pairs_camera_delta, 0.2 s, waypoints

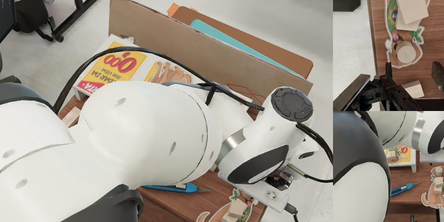R 201 158 933, 1 50 87, -83 -48 28, 54. Camera 962, 0 -51 -86

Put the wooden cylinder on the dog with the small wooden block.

position x=-1 y=+14 z=+19 rotation rx=-0.1 ry=+0.0 rz=+0.0 grip=+1
